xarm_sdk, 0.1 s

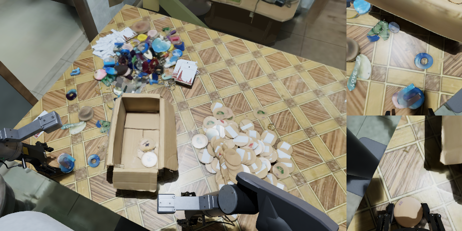R 235 -61 16, -16 42 -89, 93 38 1, 53. L 208 373 63, 21 -17 -96, -62 -78 0, 70. Camera 151 -69 762, 45 19 -88, 39 -92 0
right.set_servo_cartesian([235.4, -61.0, 16.5, 179.6, -26.8, 112.3])
right.set_gripper_position(640)
left.set_servo_cartesian([207.7, 373.3, 62.6, 179.9, -15.6, -38.5])
left.set_gripper_position(850)

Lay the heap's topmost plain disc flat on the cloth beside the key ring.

right.set_servo_cartesian([235.8, -60.3, 16.2, 180.0, -26.8, 111.8])
right.set_gripper_position(814)
left.set_servo_cartesian([207.9, 373.2, 62.9, 179.9, -15.6, -38.5])
